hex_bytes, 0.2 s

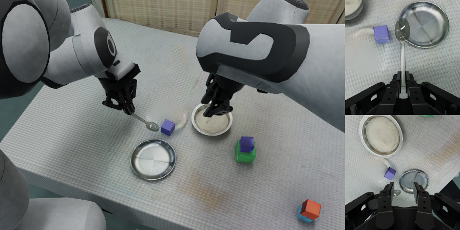R 98 594 419, -33 95 -2, 10 1 -100, 34. L -132 718 493, 27 94 -22, -61 -1 -79, 7. Camera 812, 1 84 55, 100 -1 0

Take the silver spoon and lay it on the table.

7FE8078987FE7FD7F69979257E97D78667FA6E8FFF
